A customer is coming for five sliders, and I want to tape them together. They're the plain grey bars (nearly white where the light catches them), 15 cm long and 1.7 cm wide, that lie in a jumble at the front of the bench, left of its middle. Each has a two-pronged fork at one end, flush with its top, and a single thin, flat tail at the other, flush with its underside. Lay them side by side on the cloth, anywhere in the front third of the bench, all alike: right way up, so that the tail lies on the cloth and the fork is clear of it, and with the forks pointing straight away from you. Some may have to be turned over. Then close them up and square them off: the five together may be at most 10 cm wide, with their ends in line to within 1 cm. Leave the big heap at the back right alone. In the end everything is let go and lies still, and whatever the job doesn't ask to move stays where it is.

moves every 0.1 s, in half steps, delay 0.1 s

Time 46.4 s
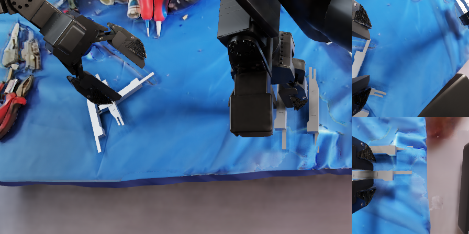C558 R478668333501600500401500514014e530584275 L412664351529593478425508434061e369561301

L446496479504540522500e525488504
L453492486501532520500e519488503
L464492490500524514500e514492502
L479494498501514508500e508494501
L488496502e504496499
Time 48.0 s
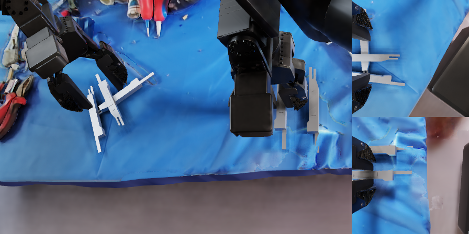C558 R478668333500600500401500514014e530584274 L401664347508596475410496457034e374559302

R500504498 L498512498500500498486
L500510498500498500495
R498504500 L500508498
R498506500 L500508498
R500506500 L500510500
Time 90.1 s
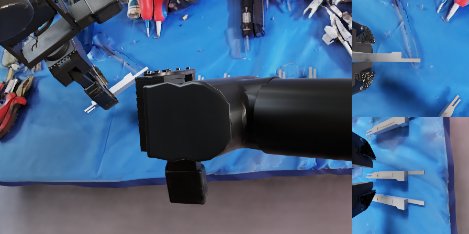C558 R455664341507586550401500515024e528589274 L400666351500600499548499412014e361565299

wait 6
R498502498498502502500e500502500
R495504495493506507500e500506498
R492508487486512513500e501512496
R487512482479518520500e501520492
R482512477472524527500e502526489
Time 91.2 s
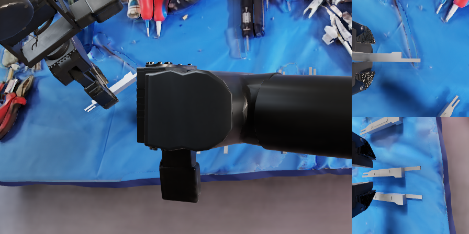C558 R453666338503591541403493522024e528591273 L400666351500600499548499412014e361565299

R479510475467530532500e504532485
R475504472464534537500e505536483
R470498469459536542500e506538479
R468490469453538547500e506540477
R469482475452542551500e507542472
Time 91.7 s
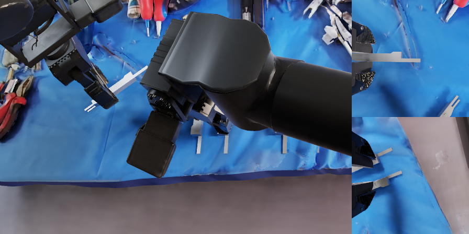C558 R445665329476597508420475555024e529600269 L400666351500600499548499412014e361565299

R474470480448542554500e509544470
R478460488447542556500e507544468
R487448498447542558500e508544466
R499442506447542558500e510542462
R515436518449542558500e510540462
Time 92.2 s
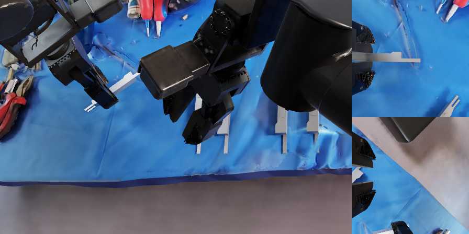C558 R440650325424563483465482592024e531611260 L400666351500600499548499412014e361565299

R531434527451540559500e509538460
R546434533455538559500e509536460
R561440536459536556500e509534460
R570444539465532553500e508530462
R578452537470530548500e506526464
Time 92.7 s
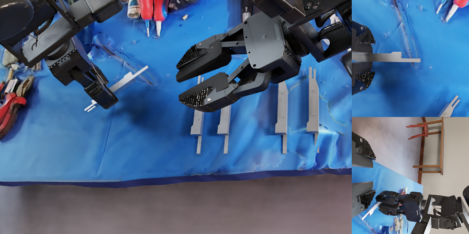C558 R452632333401511496497508600024e534618251 L400666351500600499548499412014e361565299

R581460533473526543500e506522466
R578472527478522536500e507518470
R567482521483518529500e506514475
R549488514488514522500e505512481
R530498507492508512500e502508487
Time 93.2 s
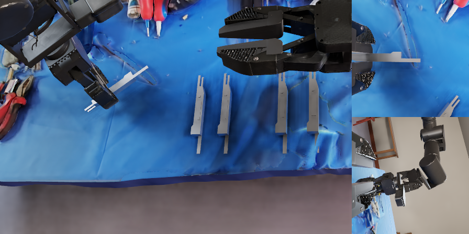C558 R468624339402483513509524597024e535622245 L400666351500600499548499412014e361565299

R511504504496504503500e501504494
R502504502
R500506500
R500506498
R500504498
hold
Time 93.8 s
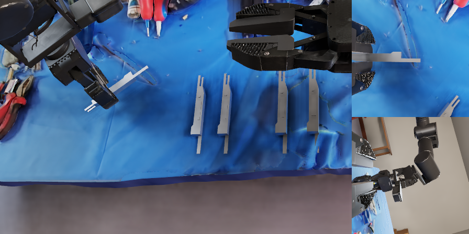C558 R469624339402483514510525596024e535623244 L400666351500600499548499412014e361565299

hold
L508500499500500498490e500500500
L528502497498502488490e496502499
L556504496498506476490e489504496
L580502490496510466490e483508493
L599494483494512456490e480510491
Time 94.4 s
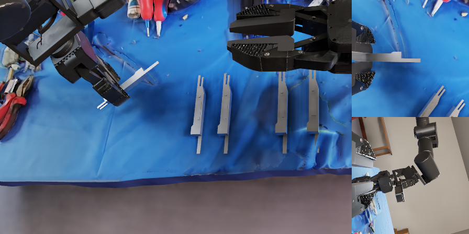C558 R469624339402483514510525596024e535623244 L414666350520598497542489410014e359566298

L612480480495514450490e476510490
L614464480497516446490e474510488
L616446476496518442490e474512488
L605430474498518441490e473512486
L591418474500518443490e473512486
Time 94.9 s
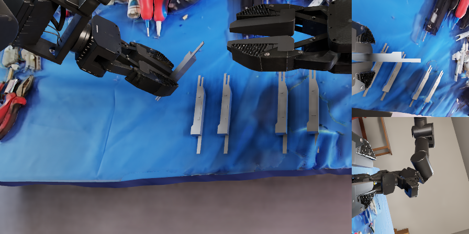C558 R469624339402483514510525596024e535623244 L444652345565575488516472405014e353568295

L574410473503518447490e473510486
L559410476504516451490e475510486
L545416476505514457490e480510487
L529428479504512467490e482508489
L517444481504510475490e486506492
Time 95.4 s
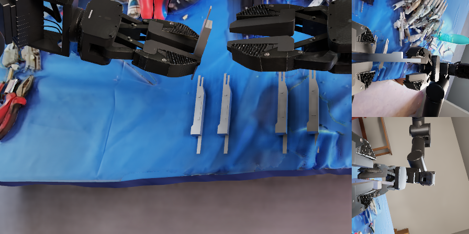C558 R469624339402483514510525596024e535623244 L457630340586546481492474404014e348570293

L508466488503506483490e491504493
L501490494499502494490e495502497
L499502494
L499504496
L499502496
